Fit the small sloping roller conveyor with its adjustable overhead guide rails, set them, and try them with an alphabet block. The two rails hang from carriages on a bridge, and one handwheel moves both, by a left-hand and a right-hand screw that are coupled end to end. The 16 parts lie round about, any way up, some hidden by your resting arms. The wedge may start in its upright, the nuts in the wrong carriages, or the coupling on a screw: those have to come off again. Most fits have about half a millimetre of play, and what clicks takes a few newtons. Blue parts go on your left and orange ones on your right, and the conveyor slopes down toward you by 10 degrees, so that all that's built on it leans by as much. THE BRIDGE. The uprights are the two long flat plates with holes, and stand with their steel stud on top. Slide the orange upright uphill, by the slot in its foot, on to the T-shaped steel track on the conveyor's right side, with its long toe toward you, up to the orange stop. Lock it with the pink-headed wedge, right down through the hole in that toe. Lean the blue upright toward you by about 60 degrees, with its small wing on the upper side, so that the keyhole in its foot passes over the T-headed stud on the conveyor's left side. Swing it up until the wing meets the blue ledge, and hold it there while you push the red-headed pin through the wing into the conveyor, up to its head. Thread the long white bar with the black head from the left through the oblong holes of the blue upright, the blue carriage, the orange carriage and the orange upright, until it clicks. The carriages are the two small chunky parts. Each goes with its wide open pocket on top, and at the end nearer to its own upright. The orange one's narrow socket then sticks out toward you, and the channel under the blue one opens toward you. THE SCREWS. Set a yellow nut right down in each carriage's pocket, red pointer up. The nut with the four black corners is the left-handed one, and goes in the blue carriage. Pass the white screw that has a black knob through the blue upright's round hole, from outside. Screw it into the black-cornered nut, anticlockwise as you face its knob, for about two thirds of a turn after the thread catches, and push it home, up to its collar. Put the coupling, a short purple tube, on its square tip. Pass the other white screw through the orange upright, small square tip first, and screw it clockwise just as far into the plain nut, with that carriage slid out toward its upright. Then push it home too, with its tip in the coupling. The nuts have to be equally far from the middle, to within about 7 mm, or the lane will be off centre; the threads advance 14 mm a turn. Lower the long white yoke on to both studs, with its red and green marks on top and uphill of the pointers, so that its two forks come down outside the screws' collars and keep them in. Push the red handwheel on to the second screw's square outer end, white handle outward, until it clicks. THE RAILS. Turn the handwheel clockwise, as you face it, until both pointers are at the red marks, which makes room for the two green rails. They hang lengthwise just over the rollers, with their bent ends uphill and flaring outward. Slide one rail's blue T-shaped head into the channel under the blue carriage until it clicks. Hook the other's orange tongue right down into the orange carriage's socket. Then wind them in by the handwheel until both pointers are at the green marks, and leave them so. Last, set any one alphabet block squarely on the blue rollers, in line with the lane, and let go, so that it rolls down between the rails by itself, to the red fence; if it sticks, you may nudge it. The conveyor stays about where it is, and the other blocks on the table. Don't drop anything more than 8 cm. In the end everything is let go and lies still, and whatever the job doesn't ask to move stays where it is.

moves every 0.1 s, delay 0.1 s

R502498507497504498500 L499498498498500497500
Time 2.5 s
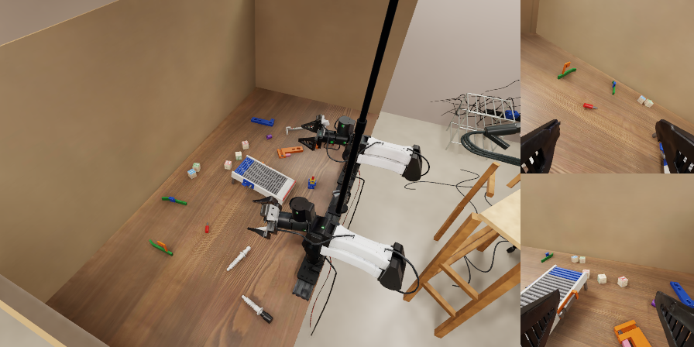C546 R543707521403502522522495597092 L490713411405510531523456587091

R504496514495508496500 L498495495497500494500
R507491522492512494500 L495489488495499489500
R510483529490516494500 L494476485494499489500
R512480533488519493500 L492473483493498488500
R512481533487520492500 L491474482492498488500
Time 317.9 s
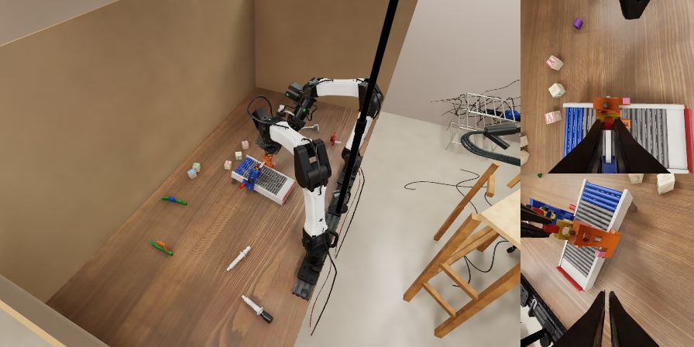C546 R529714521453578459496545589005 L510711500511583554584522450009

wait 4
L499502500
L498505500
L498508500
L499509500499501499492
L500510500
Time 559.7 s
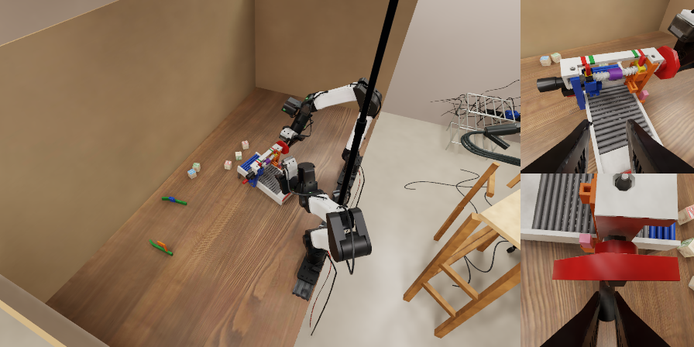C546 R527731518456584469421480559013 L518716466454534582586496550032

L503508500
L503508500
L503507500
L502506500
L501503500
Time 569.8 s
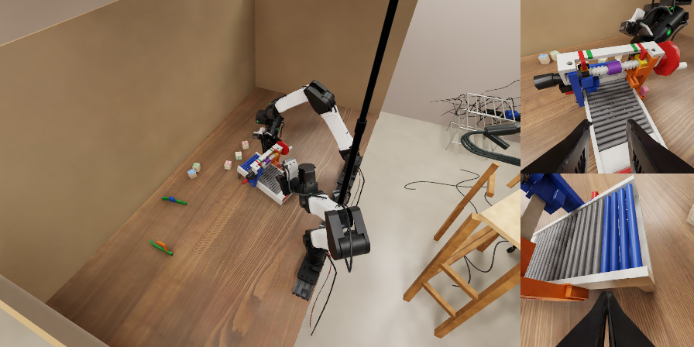C546 R503742519469561427428535560002 L518718466454535582587498550032

hold
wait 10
R497499500
R494500499
R491500499
R491501499
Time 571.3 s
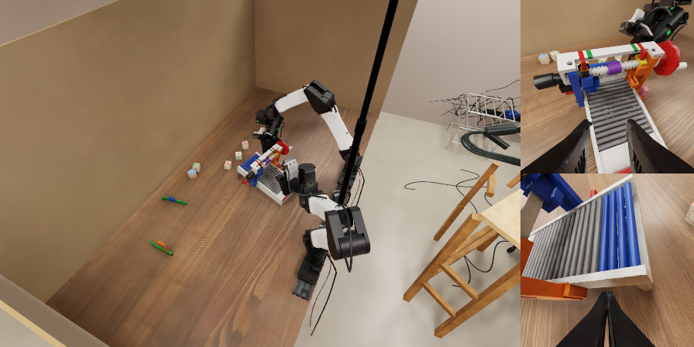C546 R503742519469562428428534560002 L518718466454535582587498550032

R489499499500500501500
R487499498
R486499498500500501500
R486499497
R486500494
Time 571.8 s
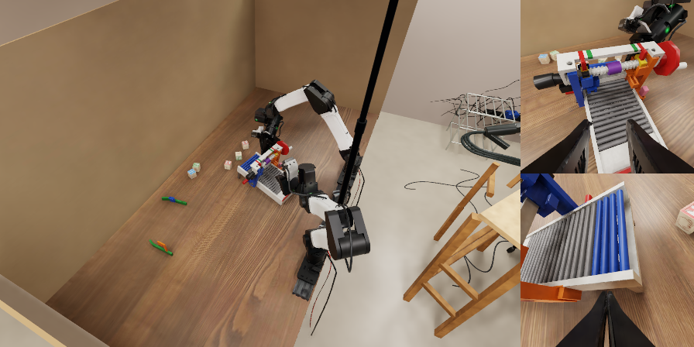C546 R500741520467562429428532562002 L518718466454535582587498550032

R486501492
R487502492
R487502492
R486501490
R486501489
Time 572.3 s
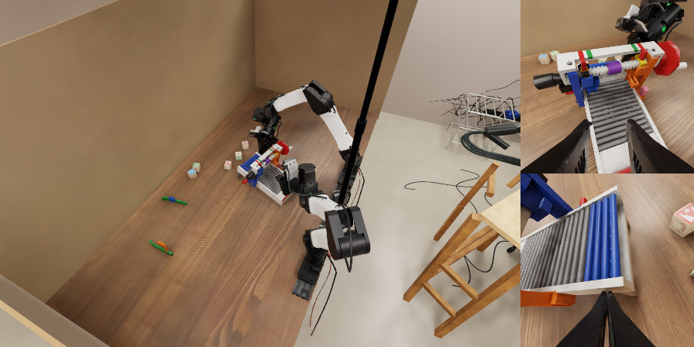C546 R498742521467563430429532563002 L518718466454535582587498550032

R484500486498498501500
R483499484498498502500
R483498483497497502500
R482497481496497502500
R480497479496497503500
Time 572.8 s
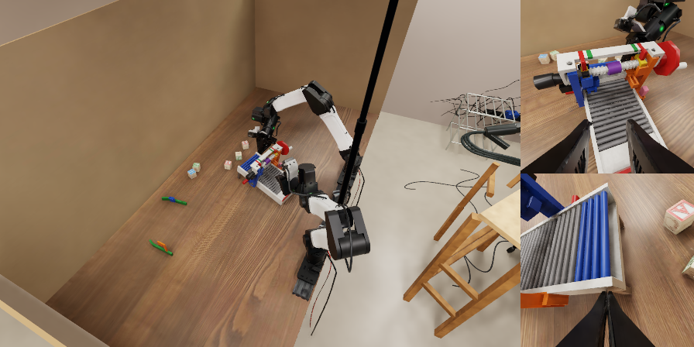C546 R497743522466565432430531564002 L518718466454535582587498550032

R500500500500500500500
R500500500
R500500498
R499500496
R501497494500499501500
R503494493501499502500
R505492493
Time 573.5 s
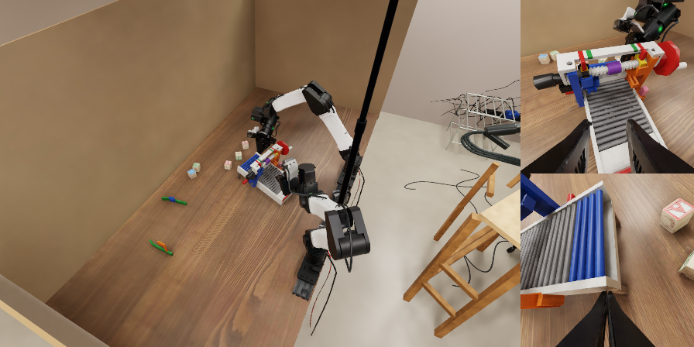C546 R497744522467566433431531565002 L518718466454535582587498550032

R504489491
R503489489501499503500
R498491490
R493492492
R490492492
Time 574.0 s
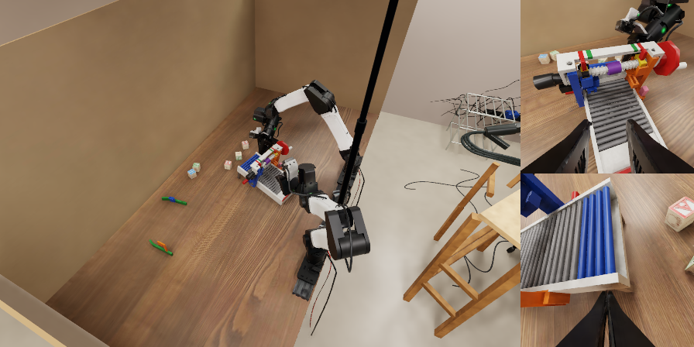C546 R498743521465566433431530566002 L518718466454535582587498550032

R486493491
R483495491
R483495491
R483495487499498502500
R481496484498498502500
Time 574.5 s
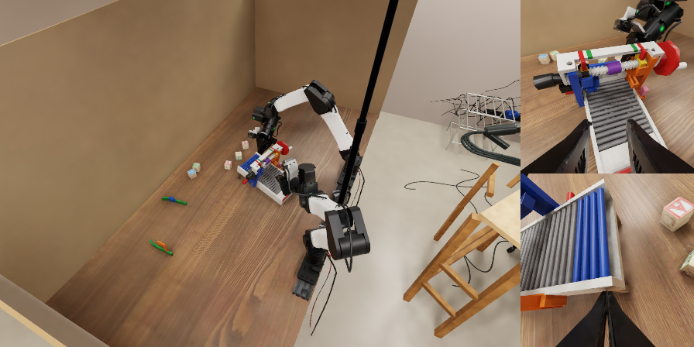C546 R497743522465568436432529567002 L518718466454535582587498550032

R479496481497498503500
R478495478496497503500
R477494475495496503500
R476494471495495504500
R475493468494495504500
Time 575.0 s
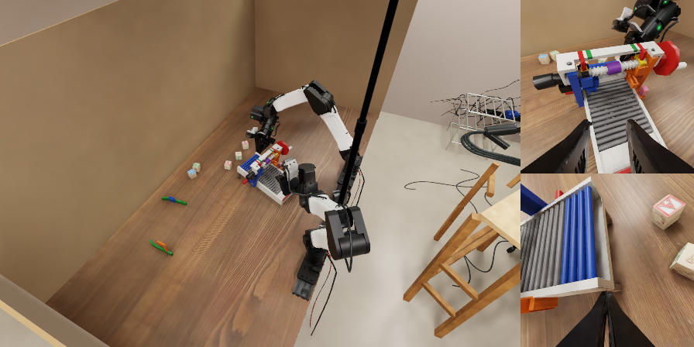C546 R494744524464571439435527571002 L518718466454535582587498550032

R475492465494494505500
R476490461492493506500
R478487457490492507500
R480485454488491507500
R481484451487490507500
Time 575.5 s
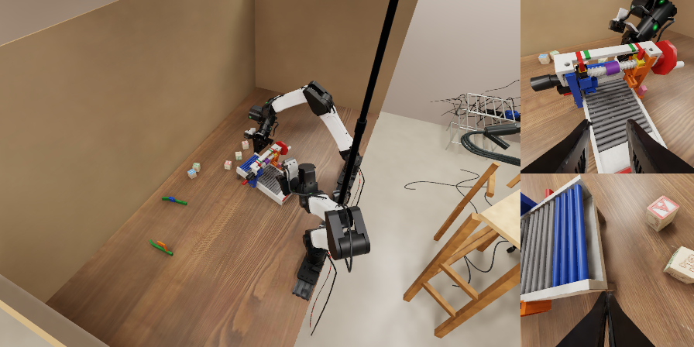C546 R490743522462571441433523571002 L518718466454535582587498550032

R488486453486490504500
R496492460486492501500
R498493460486492500505
R498493458486492500505
R498493456486491500505
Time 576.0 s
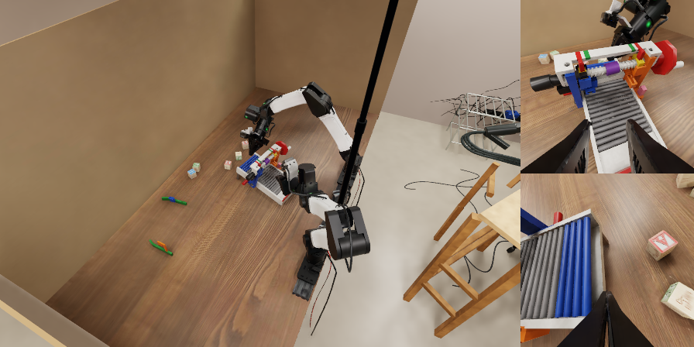C546 R486740518460567437429521567001 L518718466454535582587498550032

R498492454485491500505
R499493453485491500505
R500493453485491499500
R502497458487492498500
R502502476491496497500
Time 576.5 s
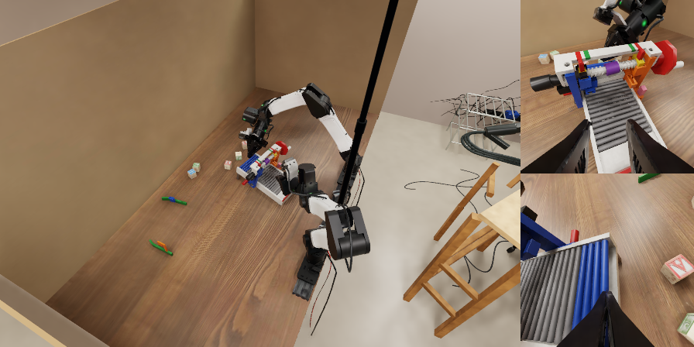C546 R485736508464560428423525559002 L518718466454535582587498550032

R502504487493498497500
R503506490494499497500
R502506491495499497500
R503506491495499496500
R503505493496499497500
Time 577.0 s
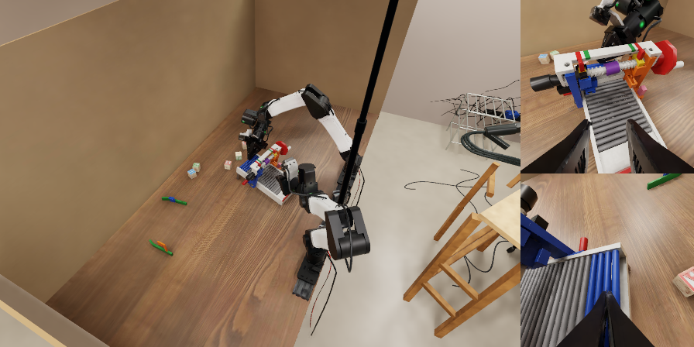C546 R485737506465557426423528558002 L518718466454535582587498550032

R501503495
R500500496
R500500497
R500500498
hold
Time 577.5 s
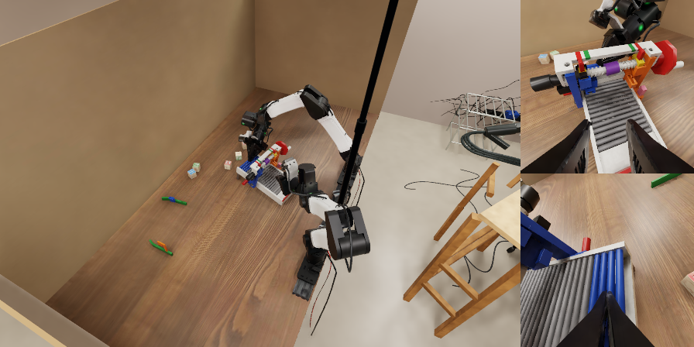C546 R486737505466556424423530557002 L518718466454535582587498550032

hold
hold
hold
R501489503501500502505
R502478506501500504505
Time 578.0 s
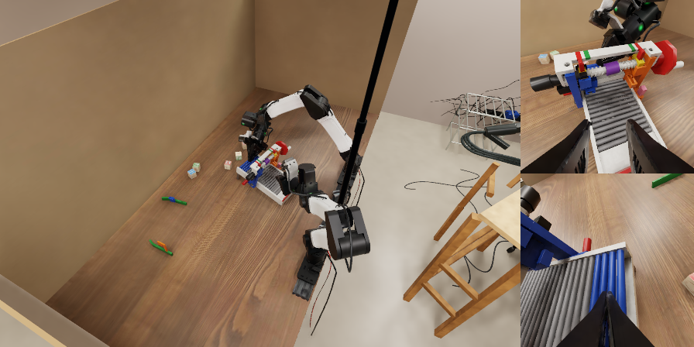C546 R486737505467556424424531556002 L518718466454535582587498550032

R502465512502500507506
R499452519504501512506
R499435527506501520510
R501421535508501526509
R500434529507501523520
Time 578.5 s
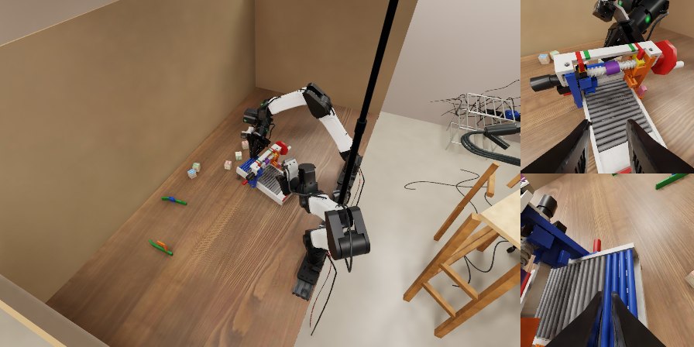C546 R489725510463555425422526557018 L518718466454535582587498550032

R505454529508500524516
R512473530508500523507
R517495532508501521500
R517508531509502520500
R516515525508502517500
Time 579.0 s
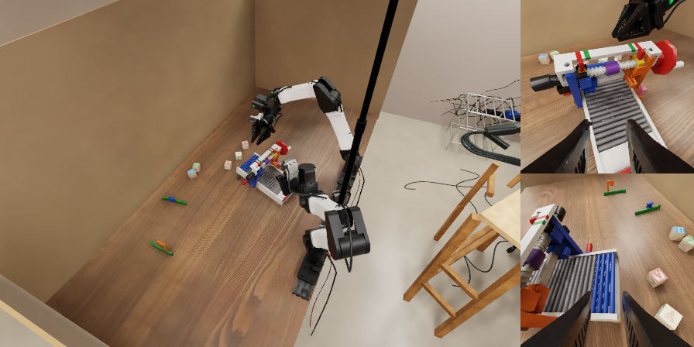C546 R493725520450550430420504560029 L518718466454535582587498550032

R515519518506501513500
R513521515505501511500
R511523513505501510500
R509518510503501508500
R509522509503501506500
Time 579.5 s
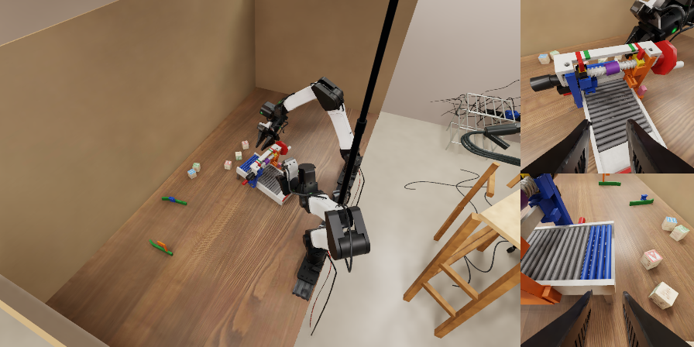C546 R497735524444548433421493561029 L518718466454535582587498550032

R507526509502501506500
R508529508502501504500
R508525508501501504500
R506515507502501504500
R501508504502501504500
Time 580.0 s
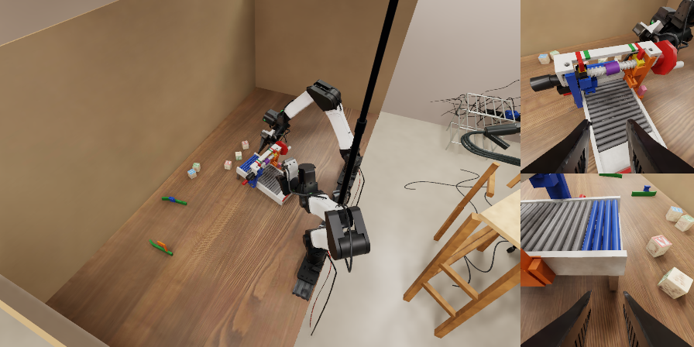C546 R499746525442547434421488560029 L518718466454535582587498550032

R497505502501501503500
R495505500
R495505498
R495504497500501500500
R495504495
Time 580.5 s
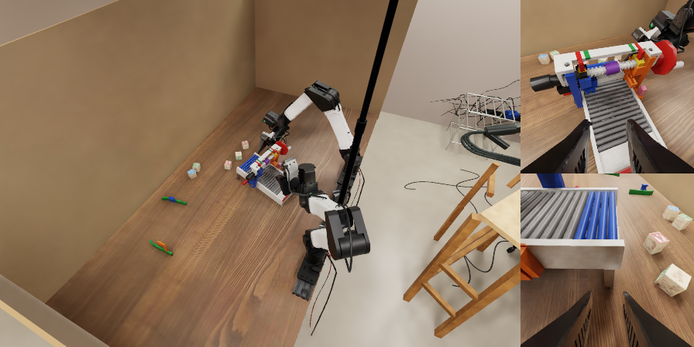C546 R496748525440546435422484560029 L518718466454535582587498550032

R496505495
R497506497
R499505499
R500503501
R500502502
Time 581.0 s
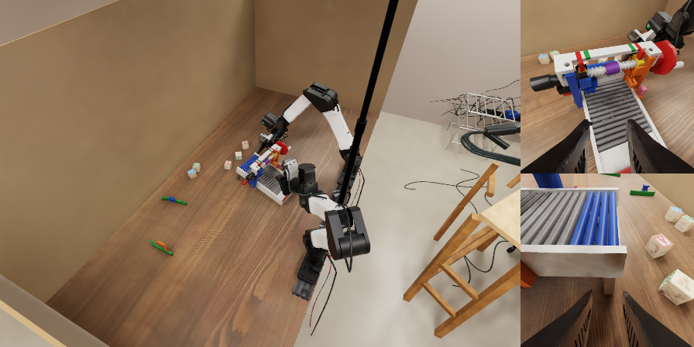C546 R495749523440546434422485561029 L518718466454535582587498550032

R500501502
R500501502
R500501502
R501501502
R501501501
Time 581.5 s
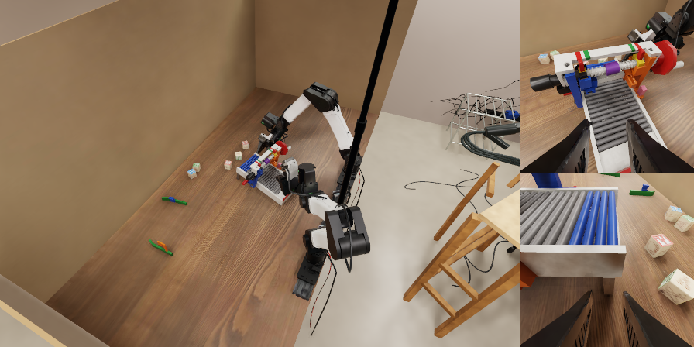C546 R495749523440546434422485561029 L518718466454535582587498550032

hold
hold
R499499502
R499498501
R499498501
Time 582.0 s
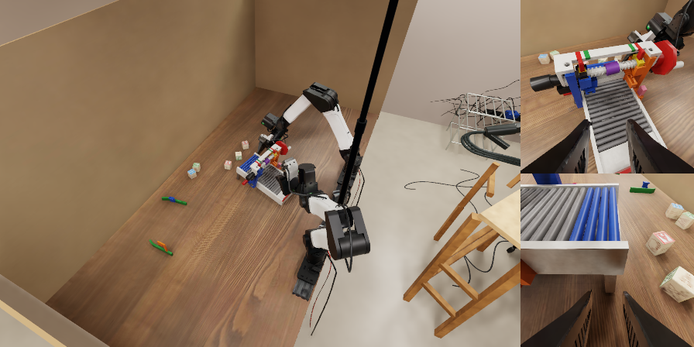C546 R496750523440547435422485561029 L518718466454535582587498550032

R500498501
R500498501
R500498501
R500498501
R499498501
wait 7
R496501498
R493504495500501501500
R493504495
R497509491498501497500
R498511490498501496500
R498513490498501496500
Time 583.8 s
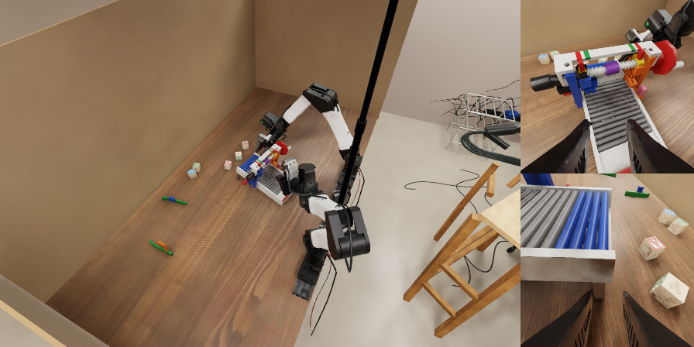C546 R492748524437545437424479562029 L518718466454535582587498550032

R499514489498500496500
R499515487498500496500
R498516485498499497500
R499515484497498496494
R501514483496497495494
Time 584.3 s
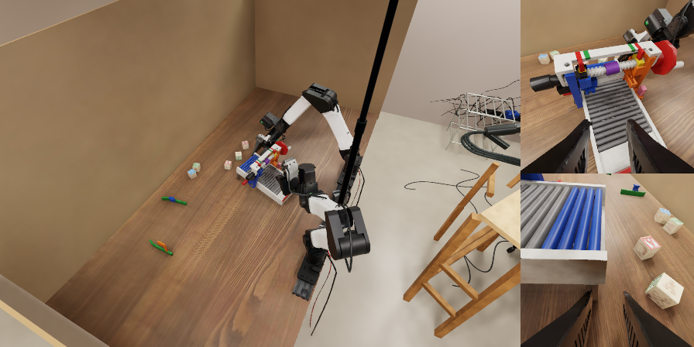C546 R490749524435546439426478563027 L518718466454535582587498550032

R501514483496497496500
R501513483496497496500
R501513484496497496500
R501513484497497497500
R501512484497497497493
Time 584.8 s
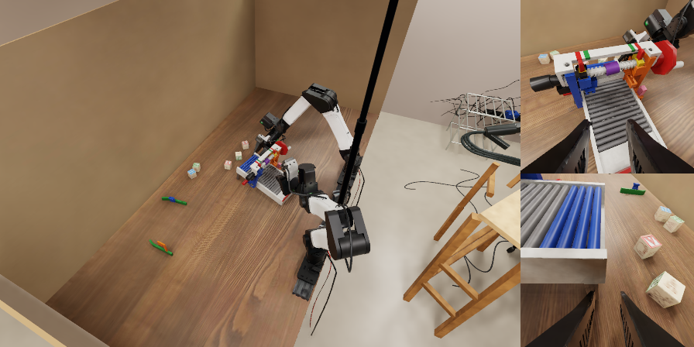C546 R490749524435546439426479563022 L518718466454535582587498550032

R501513483497497497493
R501512483496497497500
R501512483496496497500
R501512483496496497500
R501511484496496497500
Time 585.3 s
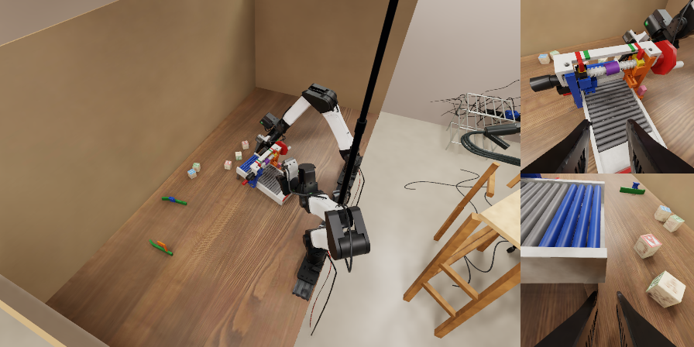C546 R490750524435546440426479564018 L518718466454535582587498550032

R501511483496496497483
R501511483497496497483
R500508486497497498500
R503505490497498498500
R504506490496498498500
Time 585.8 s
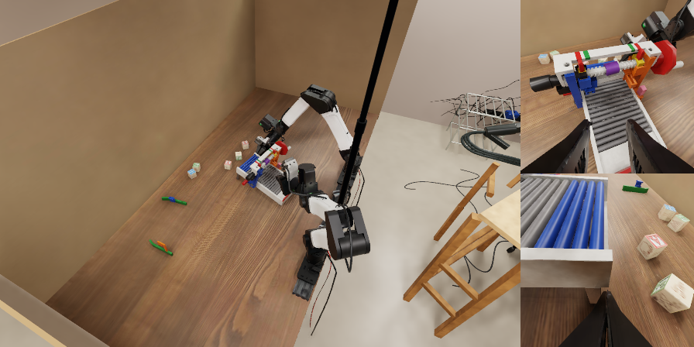C546 R490751523436547439425479563000 L518718466454535582587498550032

R504505490496498498500
R504505491497498498500
R505504491497498498500
R504504492497498498500
R504504492497497499500
R504504492497497499500
R504503492497498499500
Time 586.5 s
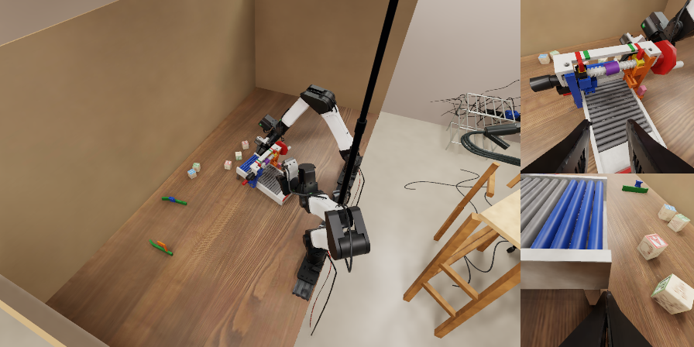C546 R489752522436546439425480563000 L518718466454535582587498550032

R504503492498498499500
R505503492498498499500
R505503492498498499500
R505503492498498499500
R505495504499498501500
R506486517500499504500
R510485516500499503514
R514485514500500503509
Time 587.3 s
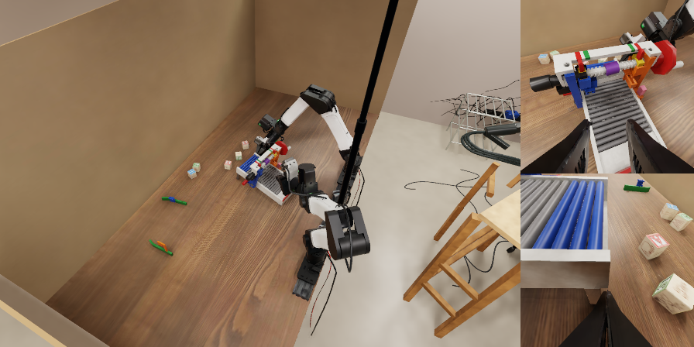C546 R491751523438547437423483562007 L518718466454535582587498550032

R513488511500500503522
R509490510502501504515
R503491511504502504519
R501495509503502502511
R499493511504503503505
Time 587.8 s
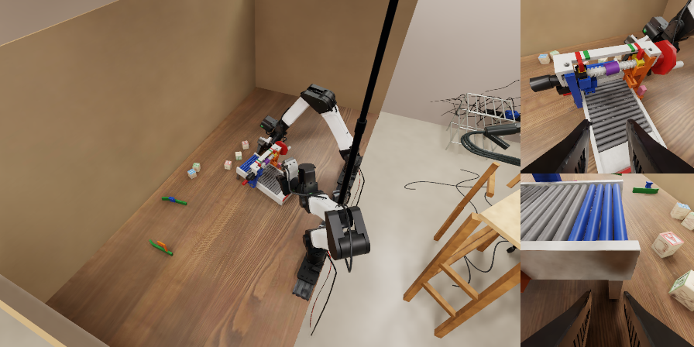C546 R494752520441545433421487560035 L518718466454535582587498550032

R498493512504503503500
R498491514504504503500
R497488516504504504500
R495492512504504503500
R494495508503504502500
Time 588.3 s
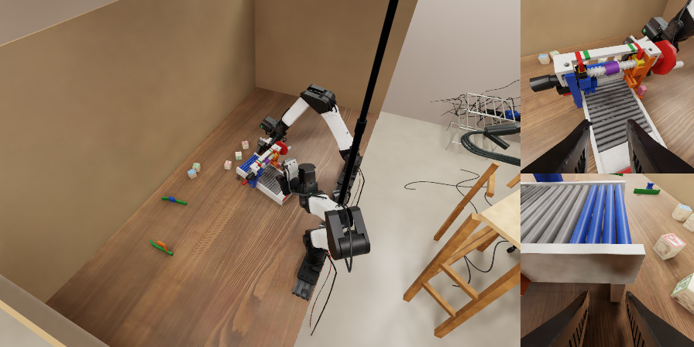C546 R493752520441545433421485560035 L518718466454535582587498550032

R495497506503504500500
R496499507502504499500
R495501510503505500500
R495501512503505501500
R495502509503504500500
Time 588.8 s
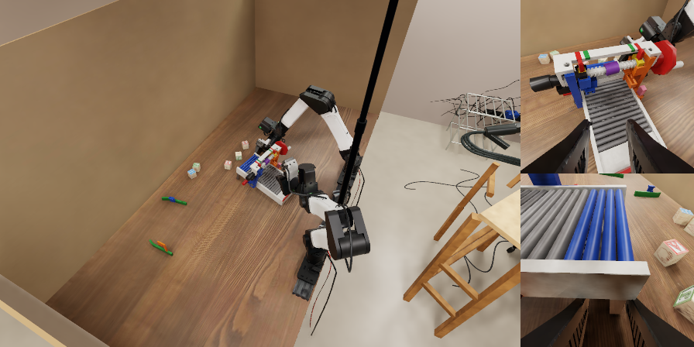C546 R492752518441544433421485560035 L518718466454535582587498550032

R494502507503503500500
R494501508504503501500
R495499510504503502500
R495497512504504502500
R496496512503504502500
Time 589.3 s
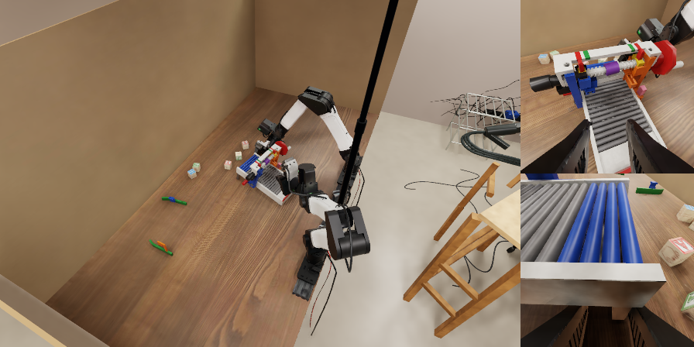C546 R491754516441545433421486560035 L518718466454535582587498550032

R496496512503503502500
R497496512503503502500
R497496512503503502500
R497496511503503502500
R498496509502502501500
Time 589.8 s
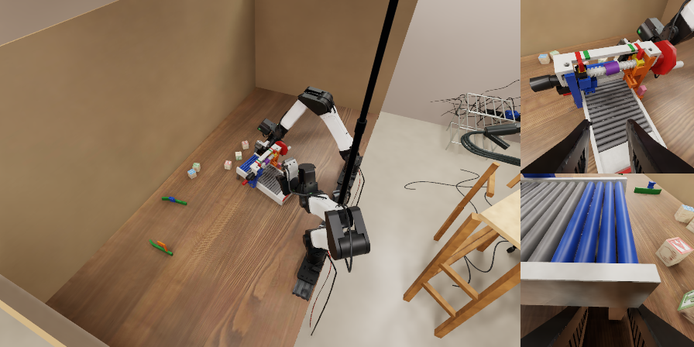C546 R490754517440545434422484560035 L518718466454535582587498550032

R499497506
R499497506
R499497506
R499496505
R499496504
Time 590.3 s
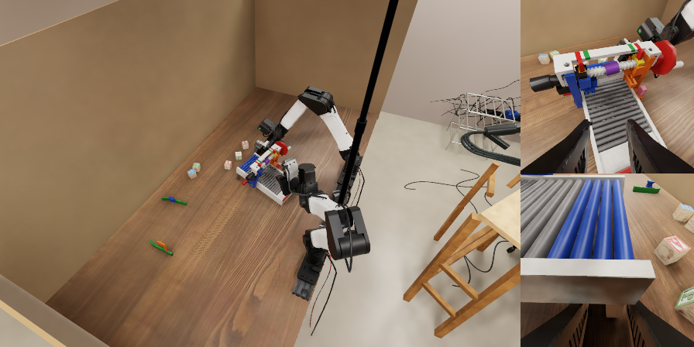C546 R491754518440546435422484561036 L518718466454535582587498550032

R498495502
R498495502
R498496501
R498497501
R498498501
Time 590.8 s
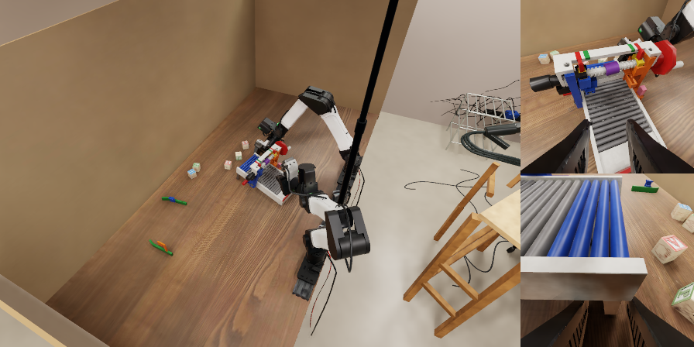C546 R490753518440546435422484561036 L518718466454535582587498550032

R499498501
hold
hold
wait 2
R500500500500500500491
R500499500500500501491
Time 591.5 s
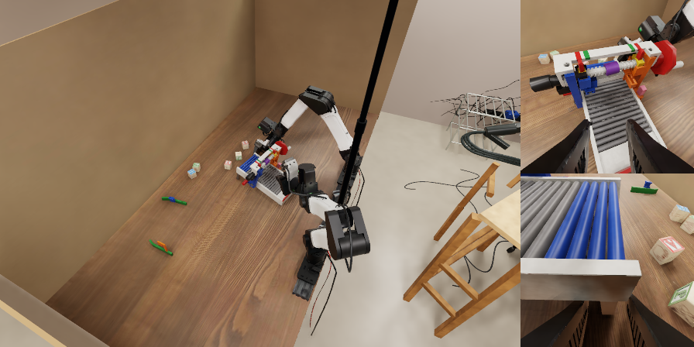C546 R490753518439546435422483561029 L518718466454535582587498550032

R500499500500500501492
hold
hold
hold
hold
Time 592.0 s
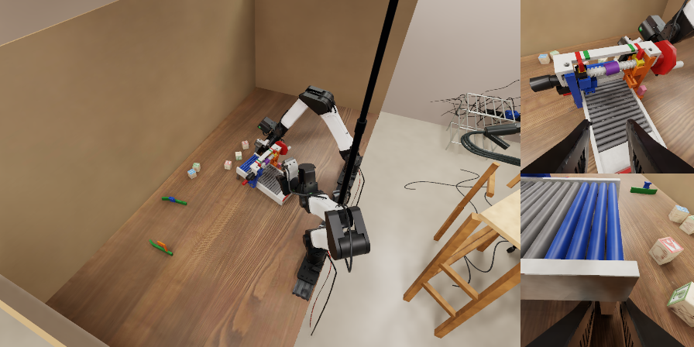C546 R490753519439546436422482561024 L518718466454535582587498550032

hold
R501501499500500499493
R501501499499500499493
hold
hold
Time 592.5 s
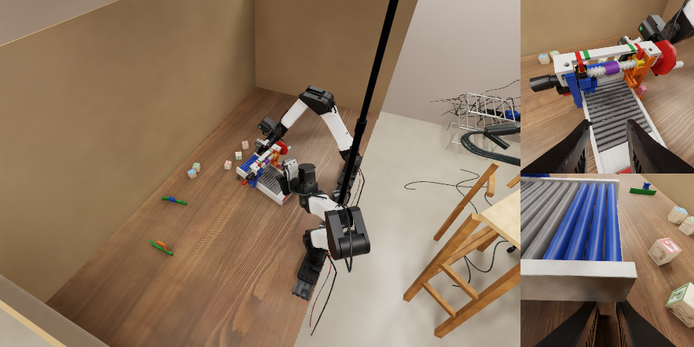C546 R490752519439546436423482561018 L518718466454535582587498550032

hold
hold
R501501499500500499483
R501501499500500500483
R500501499501500501489
R500501499501499501489
